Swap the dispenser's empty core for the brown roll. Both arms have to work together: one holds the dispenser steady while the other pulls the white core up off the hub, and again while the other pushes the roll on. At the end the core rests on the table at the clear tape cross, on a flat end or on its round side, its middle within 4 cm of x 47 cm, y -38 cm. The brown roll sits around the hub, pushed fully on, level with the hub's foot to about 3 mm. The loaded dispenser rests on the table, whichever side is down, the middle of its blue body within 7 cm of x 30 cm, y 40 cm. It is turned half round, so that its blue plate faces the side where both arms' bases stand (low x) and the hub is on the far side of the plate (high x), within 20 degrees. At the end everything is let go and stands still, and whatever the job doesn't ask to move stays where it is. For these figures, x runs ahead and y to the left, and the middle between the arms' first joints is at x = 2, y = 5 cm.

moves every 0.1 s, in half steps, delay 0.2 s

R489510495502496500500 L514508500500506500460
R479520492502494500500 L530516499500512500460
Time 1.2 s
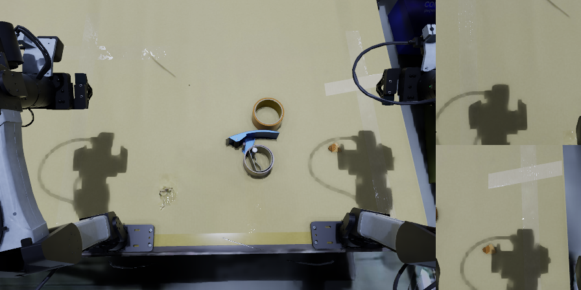C571 R592649333499588548600500502098 L417649332500588547600500499098

R460530483506488501500 L553526498502520498467
R446532478512486501500 L571526496506526499485
R441536473512486503500 L577524493508528497493
R441538473511488505500 L579526493508530497500
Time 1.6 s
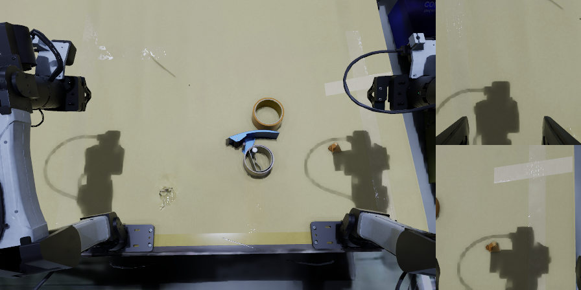C571 R588654332497588547600500507098 L422654332504589545600500492048

R441542473509488505500 L579528493507528495500
R441544473509488505500 L584530491507530495500
R460528481507494505500 L561518493507522495500
R462528482507496505500 L561518491505522494500
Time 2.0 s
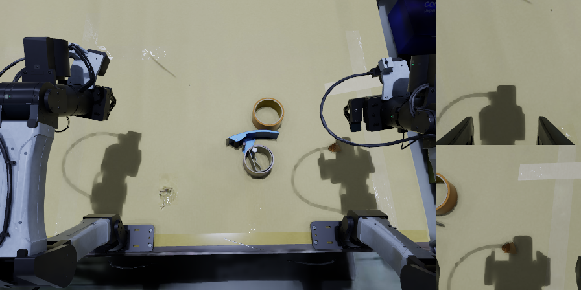C571 R577663327490585551598501519098 L435661332512588546597500475044

R454534483509494505500 L569520494507524493500
R444544476509490505500 L582528491505530493500
R462528482507496505500 L561520491503522494500
R464530484507496505500 L561518491503522492500
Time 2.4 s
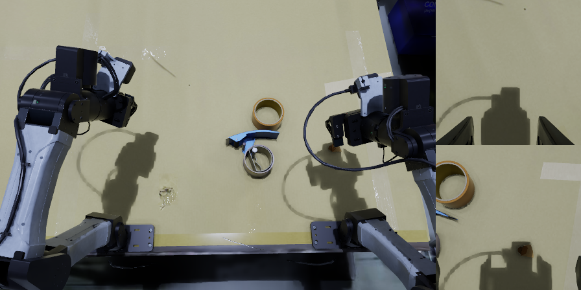C571 R569670323484583553596501527098 L445666332519587546592500462044

R455534485509494505500 L571522494505526493500
R446544478507492505500 L584530491505530493500
R464530484506498505500 L564524489503524494500
R466530484507498505500 L563526491501524494500
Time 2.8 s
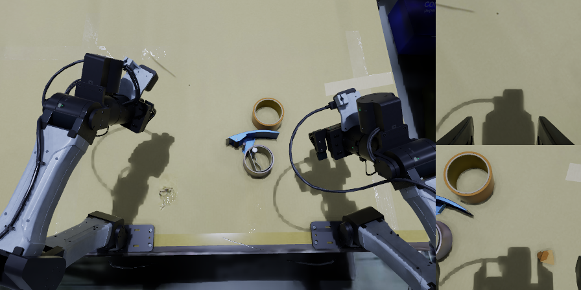C571 R560677320478581554593501536098 L456671332526586545586500450044

R459534485509496505500 L571532494501526494500
R448544478509492505500 L584540491499532494500
R465532486506498505500 L564532489496526496500
R467530486506500505500 L564530489498526496500
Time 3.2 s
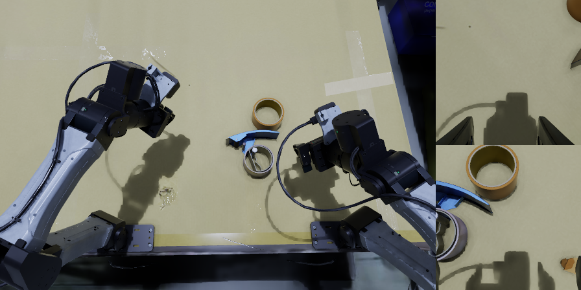C571 R552684316473579555590501544098 L466676332533584543579500439044

R457532487509496507500 L571530492503530494500
R448542480509492507500 L584540489500536496500
R465532486506498505500 L562534487498530498500
R469530488506500503500 L564532487500530498500
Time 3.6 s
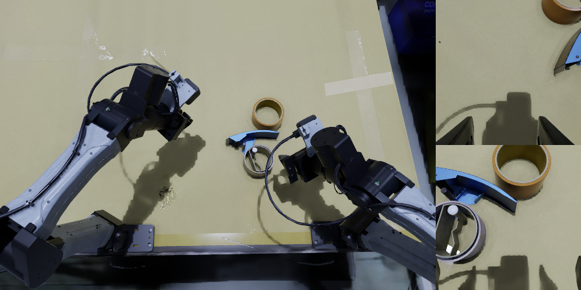C571 R544691313467577555586501551098 L477682332539583539571500430044

R461532489507498505500 L572530490503532494500
R454542483507494505500 L584538489500536496500
R471534487 L562534485498530498500
R483522492504502502500 L558528486500528498500
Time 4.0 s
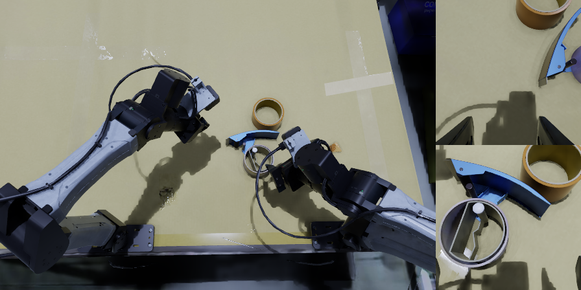C571 R535698309460573556582500558098 L489688331545583533559500419044

R488510499504502502500 L557518490503528494500
R486506500 L560522489500528496500
R490506501 L553518490500526496500
R490506499504502504500 L549508492503522494500
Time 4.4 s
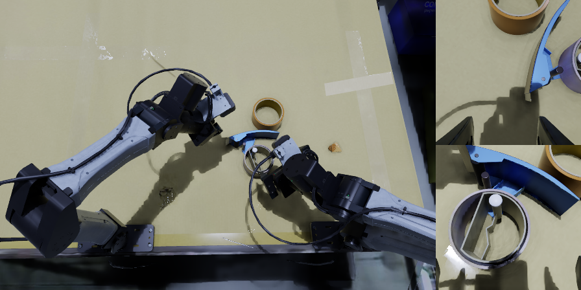C571 R532702307460573555581499559098 L496693331548583528551500414044

R492502499504502504500 L543496497505520493500
R496500502 L539492496503516492500
R498498504 L536492498503516492500
R498496504 L538488500505516493500
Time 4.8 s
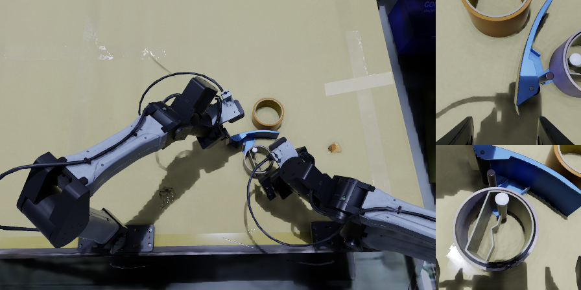C571 R531704307460573555580498560098 L500698329550584524544499410044

R498496502 L538486502505516493500
R498496504 L540484503505514491500
R498498502 L540480505505512491500
L534478504505512491500
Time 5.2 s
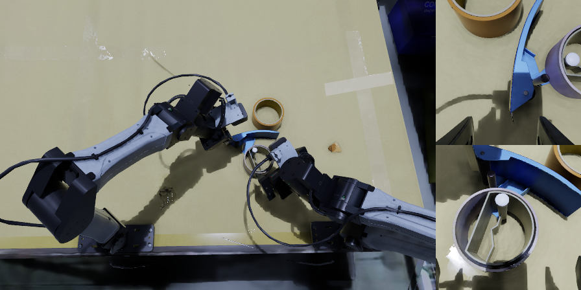C571 R531704307459572556580499560098 L502700329550584521540499408044

L528476503505510491500
L526474505505508491500
L524474505505508491500
L524476503505508493500
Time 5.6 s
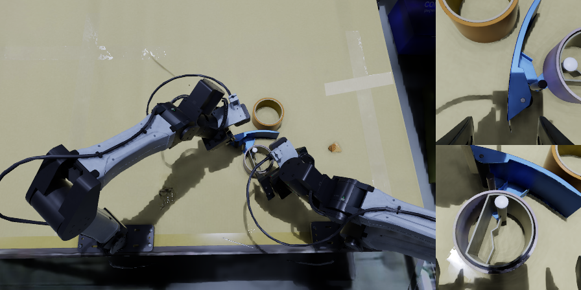C571 R531703307460572557581499559098 L504701329551584520538499408044

L520480502503506492500
L514488502502504496500
L506496501
hold
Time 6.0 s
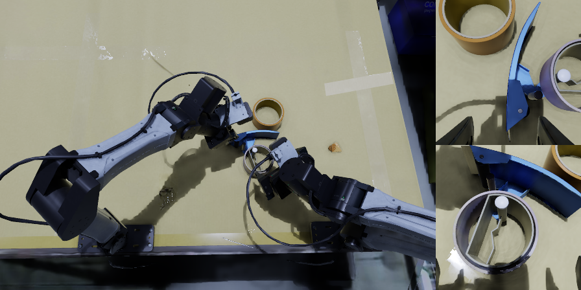C571 R531703307459572557581499559098 L506698329554582521536500407044

hold
hold
R498502500 L498504498
R496506500 L496506496
R490514499 L493518487500502500500
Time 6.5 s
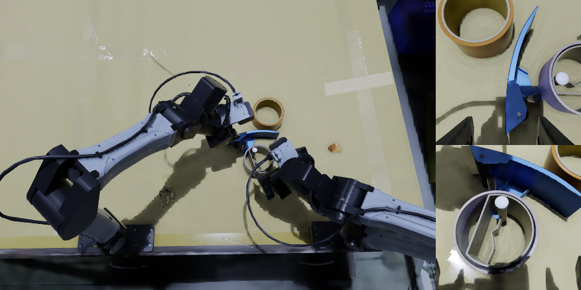C571 R531703307459572557581499559098 L507698329555581520535500406044

R486520500 L490530481
R483528504 L485550474496504504500
R485532508 L483560472493504505500
R486532515 L486564478495502506500
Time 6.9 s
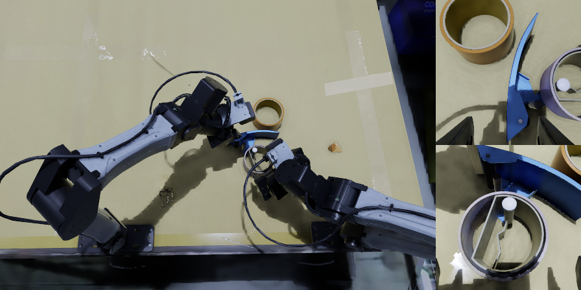C571 R528706307458571557580499560098 L508699329556580522534501406044

R490530517 L490568481493500505500
R492524517 L488568481491500507500
R499516510 L486552482491498507500
R499514510 L488544485493498507500
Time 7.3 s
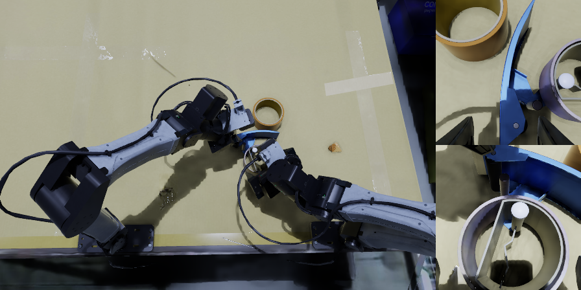C571 R525711309458571557581500559098 L509705329557579521533502406044

R497514512 L491540487493498505500
R495516511 L489544487493498505500
R497516510 L487546486493498507500
R497514510 L485542486493498507500
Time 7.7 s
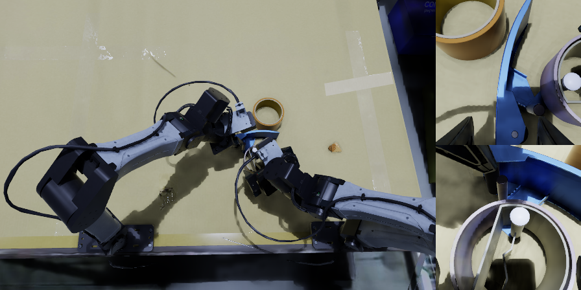C571 R524713311459571558581499558098 L510708329558579521532502405044

R497512510 L487540486493496507500
R495514507 L489540487493496505500
R497510506 L487540486493496507500
R500506504 L482540484491496509500
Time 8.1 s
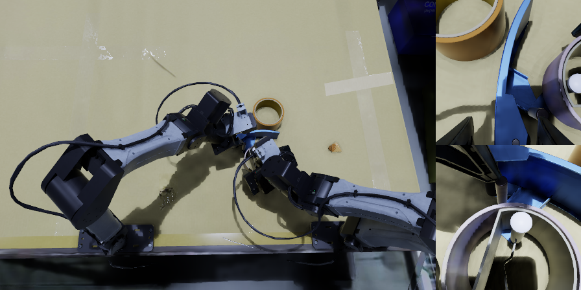C571 R523715312459571558581499558098 L511710329558579521532502405044

L478542483491496509500
L480540484491496509500
L480542482491496509500
L478542481491496509500
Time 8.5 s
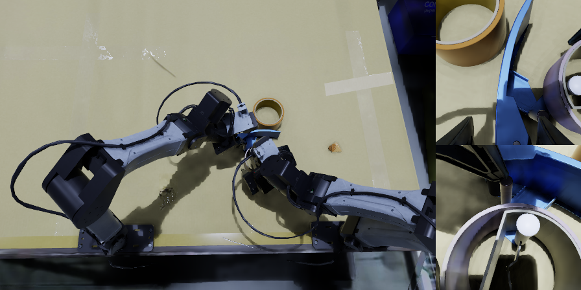C571 R523716313460571557581499558098 L512710329559578521532502405044

L478540481491496511500
L478540481491496511500
R498498500500500500460 L478540483491496511460
R500498500500500500460 L478540483491496511460
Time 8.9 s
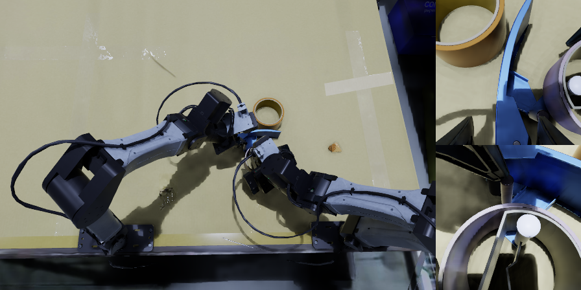C571 R523716313459572556580499559098 L512710330559578521532502405044

R498498500500500502460 L479532490495496509478
R498498500500500502460 L479532490495496509477
R498498500500500500460 L479532490495496509477
L479532490495496511490
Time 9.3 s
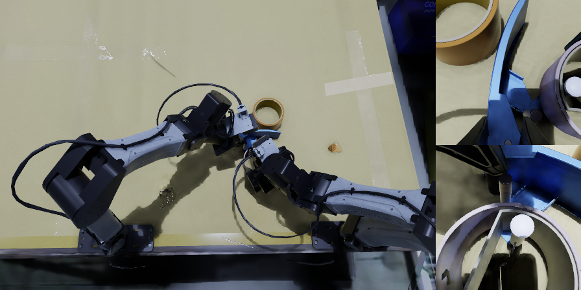C571 R523716313459572556580499559081 L512711328560578520531501405024

L479532490495496511490
L479532492495496511490
L479532490495496511490
L479532490495496511490
L479532492495496509490
L479532492495496511490
L479532490495496511490
L479532490495496511490
R500488502 L479532492495496511490
R500480502 L479532492495496511490
R498456502 L481532490495496511490
R496432504 L481532490495496511490
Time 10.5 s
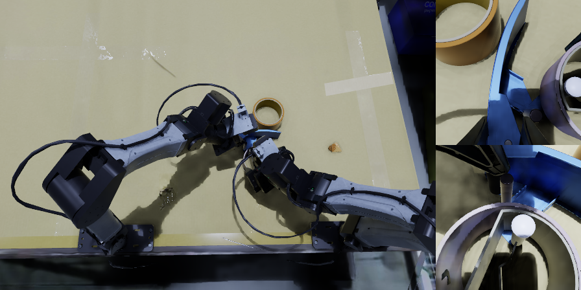C571 R523716313460573556580499559081 L512711328560578520531501405024

R491412507505502509490 L477532493495496511490
R487404509507502511490 L474532497495494511490
R487420511507502511490 L476530499497494512490
R487438511505502511490 L476530497497494512490
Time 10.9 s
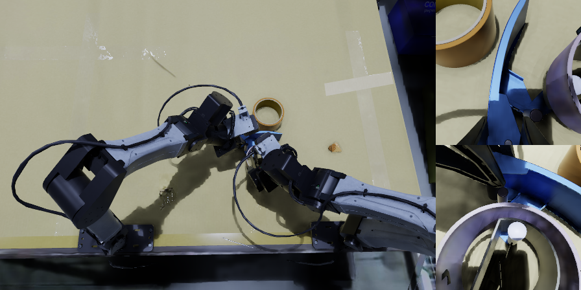C571 R524708312462575554580497559081 L513711327560577519530500405024

R491460507503502508490 L476530499497494510490
R493472505503500506490 L476530499497494510490
R493478505503500506490 L476532497497494512490
R491478505503500506490 L476532497497496512490
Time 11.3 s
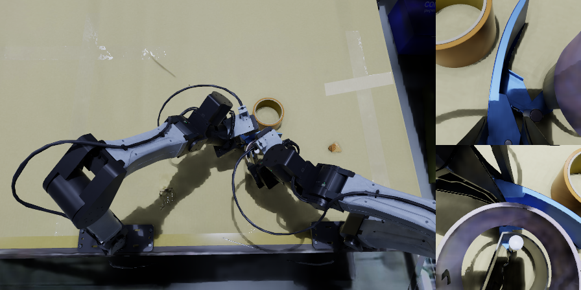C571 R523702313461574555580498559081 L513711327560577519530500405024

R491478505503500506490 L474532499497494512490
R491478505503500506490 L476530499497494512490
R494482503503500506490 L476530497497494512490
R496490502 L476530499497494512490
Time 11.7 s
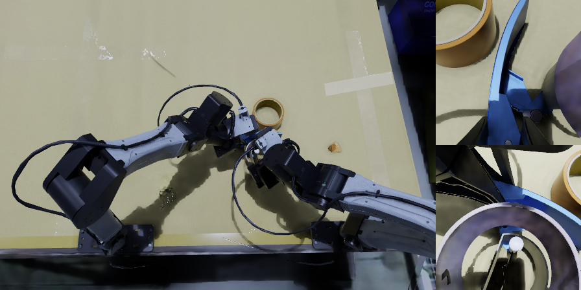C571 R523700313460573556580498559081 L513711327560577519530500405024

R498496500 L476530499497494512490
L476530499497494512490
L476530499497494512490
R514494504500504500490 L476530499497494512514
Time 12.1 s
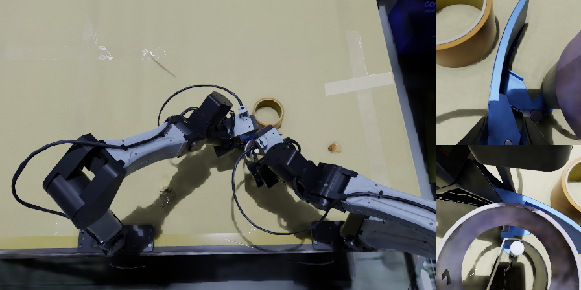C571 R523699313459572556580499559081 L513711327560577519530500405024

R528490505500508500490 L476530499497496512507
R553482510500514500490 L478530499497496510505
R571478514500518500490 L500496504
R571478514500516500490 L513470512507500493500
R573482512500516500490 L515470512507502493500
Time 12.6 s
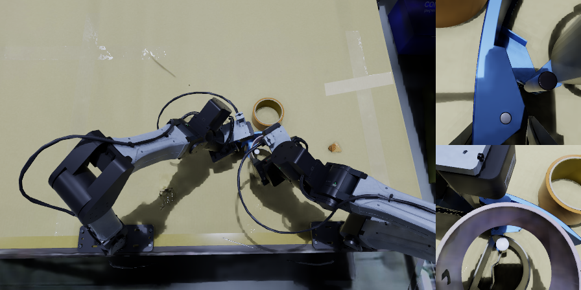C571 R528696314462572558583499555081 L508719325552584516533498406031

R575486511498514498490 L515470512507502491500
R579484509498514496490 L517470512507502491500
R577486513498514496490 L515470512507502491500
R575482517500512498490 L517470510507502491500
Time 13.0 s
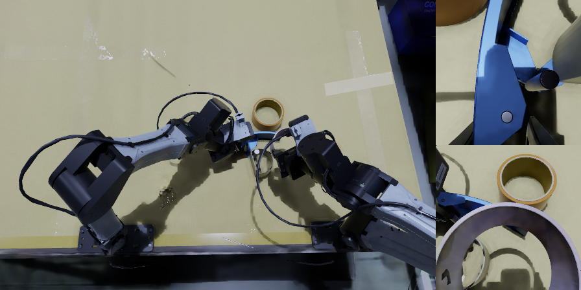C571 R542692317469571563590501544081 L508719325552584516533498406031

R568480518500512498490 L517470510507502491500
R563492527498510498490 L515472510507502491500
R558504539498510498490 L515472508505502493500
R554512542496508498490 L511474507505502494500
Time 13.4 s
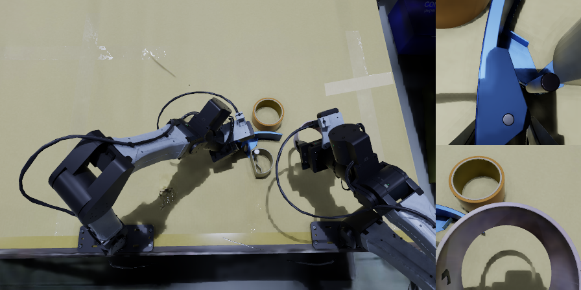C571 R556688321478570567595500531081 L508719326553583517533499406031

R547522548496506496490 L511476507505502494500
R544526553496506498490 L511476505505502494500
R546530556496506498490 L509480505503502494500
R528526533494502497490 L508488503
